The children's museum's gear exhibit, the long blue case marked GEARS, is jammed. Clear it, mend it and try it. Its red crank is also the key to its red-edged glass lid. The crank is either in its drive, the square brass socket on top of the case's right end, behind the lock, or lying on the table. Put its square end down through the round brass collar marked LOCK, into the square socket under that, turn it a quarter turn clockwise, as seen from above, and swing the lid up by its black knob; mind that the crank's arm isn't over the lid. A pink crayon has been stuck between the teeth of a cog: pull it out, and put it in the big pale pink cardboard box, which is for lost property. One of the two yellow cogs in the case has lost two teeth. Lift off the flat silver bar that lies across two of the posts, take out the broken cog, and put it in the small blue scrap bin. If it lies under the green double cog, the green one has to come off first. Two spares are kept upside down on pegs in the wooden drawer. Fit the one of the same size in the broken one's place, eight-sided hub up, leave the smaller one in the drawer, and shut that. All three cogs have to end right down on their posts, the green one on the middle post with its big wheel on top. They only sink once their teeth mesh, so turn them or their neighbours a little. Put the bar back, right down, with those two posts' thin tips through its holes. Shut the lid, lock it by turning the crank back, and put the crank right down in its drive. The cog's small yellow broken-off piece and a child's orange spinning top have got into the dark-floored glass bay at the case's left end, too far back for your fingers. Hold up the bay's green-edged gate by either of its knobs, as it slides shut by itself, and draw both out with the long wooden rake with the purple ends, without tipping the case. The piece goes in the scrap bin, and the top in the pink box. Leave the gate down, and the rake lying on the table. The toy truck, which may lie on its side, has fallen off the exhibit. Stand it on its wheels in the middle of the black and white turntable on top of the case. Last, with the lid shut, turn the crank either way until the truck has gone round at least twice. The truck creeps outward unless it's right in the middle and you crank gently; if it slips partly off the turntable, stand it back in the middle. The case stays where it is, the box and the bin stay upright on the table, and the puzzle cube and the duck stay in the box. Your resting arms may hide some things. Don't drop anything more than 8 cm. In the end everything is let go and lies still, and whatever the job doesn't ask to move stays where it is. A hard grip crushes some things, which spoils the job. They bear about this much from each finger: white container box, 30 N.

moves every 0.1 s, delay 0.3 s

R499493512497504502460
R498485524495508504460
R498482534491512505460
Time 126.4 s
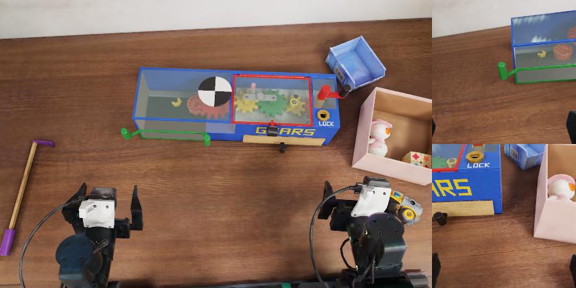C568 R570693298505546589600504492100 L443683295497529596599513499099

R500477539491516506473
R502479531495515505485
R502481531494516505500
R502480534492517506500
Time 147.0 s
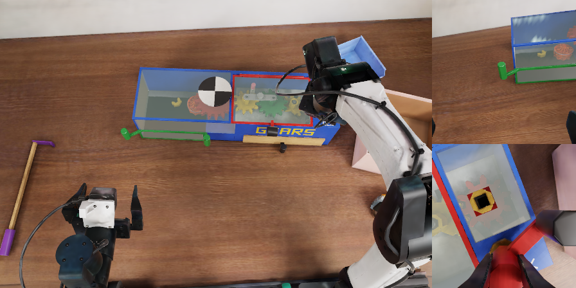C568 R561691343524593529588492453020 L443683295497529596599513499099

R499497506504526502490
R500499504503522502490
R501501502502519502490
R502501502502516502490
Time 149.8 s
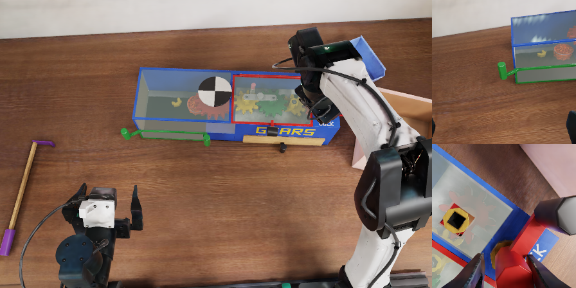C568 R562693343533594513555493417033 L443683295497529596599513499099

R501498499
R501502498
R500503498
R500503498
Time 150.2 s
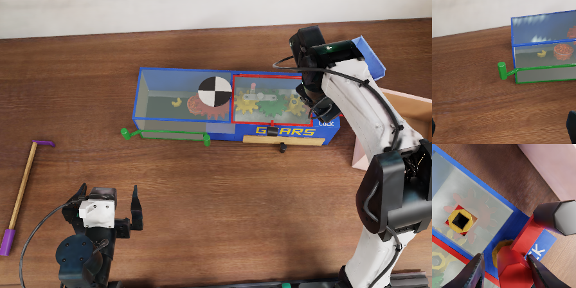C568 R562691343533593516555494417033 L443683295497529596599513499099

R500503499
R500502499
R500502499
R500502499
R500502499
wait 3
R500493500
R500484500
R499473502
R498463507
R495466500506495500500
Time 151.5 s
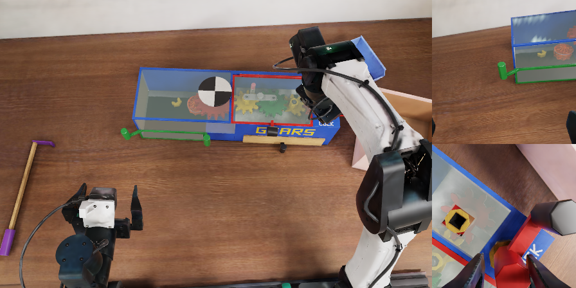C568 R562691341534593513555491417033 L443683295497529596599513499099

R492472492508490499500
R487482480509483497513
R482487473511478496513
R481494469510476494506
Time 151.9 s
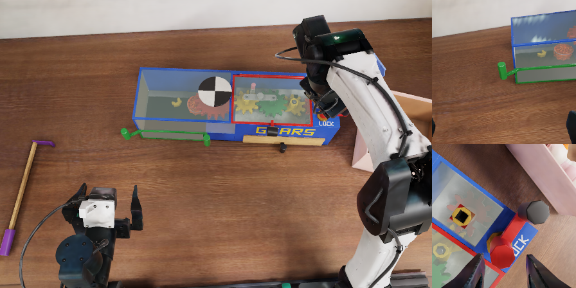C568 R562682341533593516556494418033 L443683295497529596599513499099

R482497468509476492500
R482499470509476491500
R482500471509477491500
R480503478509477491500
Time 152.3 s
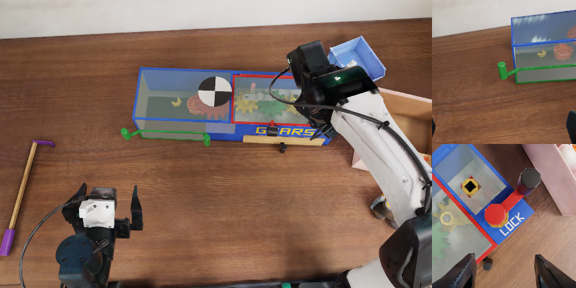C568 R556679331529588538574504433046 L443683295497529596599513499099

R479506484509477491500
R476512493509477490500
R474515498508477490500
R474516501508478490500
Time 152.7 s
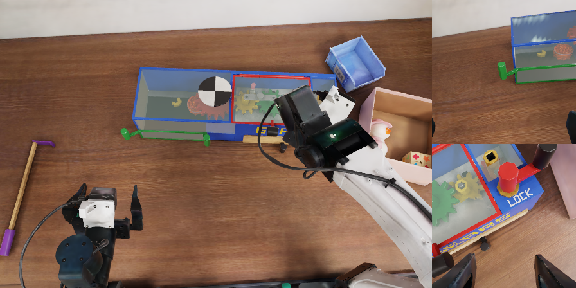C568 R548680323522580556588508453046 L443683295497529596599513499099

R477515500507480490500
R481512499505483491500
R484509501504486492500
R486506502503489494500
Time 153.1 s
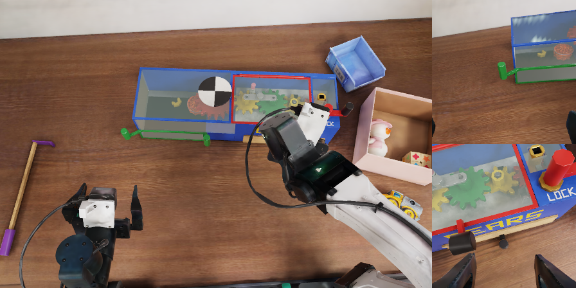C568 R540685324514572568596508472046 L443683295497529596599513499099

R488506502502491494500
R489507501501492495500
R490509501500493495500
R490511501499494495500
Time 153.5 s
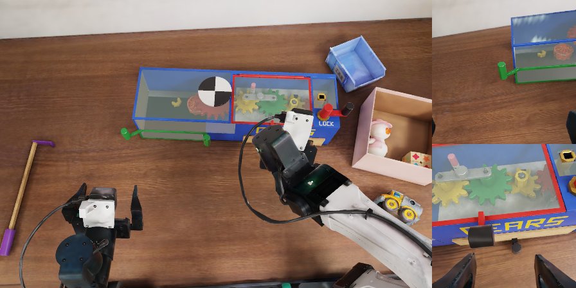C568 R535687324508567574599505485046 L443683295497529596599513499099

R489511501499494495500
R489511501500494496500
R492509500499495496500
R495508499498496496500
